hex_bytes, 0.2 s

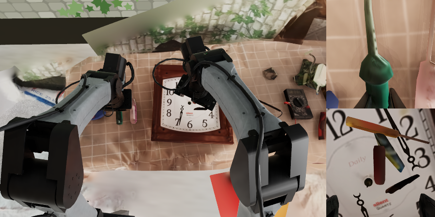R 107 625 302, 5 99 14, 89 2 -46, 81. L -156 673 299, -7 98 21, 100 6 6, 18. Camera 702, 0 92 39, 100 0 0

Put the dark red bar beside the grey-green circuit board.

8008008007FC7FF7F42CB7EF803848800800800FFF
